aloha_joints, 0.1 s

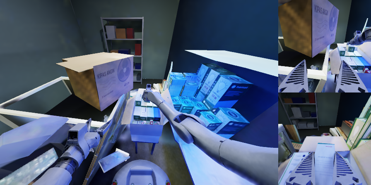R joints -12 1 -31 -60 40 -31 -43, 812 -82 155, 82 -12 -56, -14 -99 0, 71. L joints 128 -3 -8 -164 -4 16 -6, 350 259 286, 94 0 -35, -1 -100 -2, 119. Base. Camera 51 25 716, 81 0 -58, 0 -100 0
[2.233, -0.052, -0.145, -2.866, -0.077, 0.285, -0.099, 0.99, -0.216, 0.018, -0.542, -1.056, 0.697, -0.536, -0.743, 0.59, 0.000, 0.000, 0.000]

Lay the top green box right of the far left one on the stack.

[2.233, -0.052, -0.145, -2.866, -0.077, 0.285, -0.099, 0.99, -0.261, -0.087, -0.540, -1.260, 0.728, -0.656, -0.686, 0.57, 0.000, 0.000, 0.000]
